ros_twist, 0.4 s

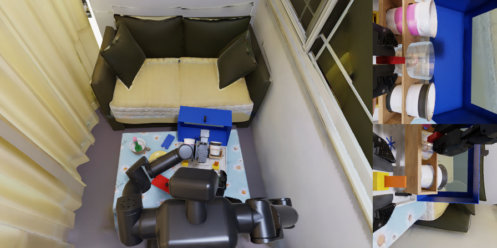R 352 -173 92, 96 -16 -24, -16 -99 1, 37. L 465 -86 144, 47 -8 -88, -16 -99 1, 12. Camera -143 45 1392, 54 -3 -84, -5 -100 1

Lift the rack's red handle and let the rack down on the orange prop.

right_twist: {linear: {x: 0.000, y: 0.000, z: 0.000}, angular: {x: 0.00, y: 0.00, z: 0.00}}
right_gripper: {position: 0.038}
left_twist: {linear: {x: -0.028, y: 0.005, z: -0.011}, angular: {x: -0.03, y: -0.27, z: 0.00}}
left_gripper: {position: 0.000}
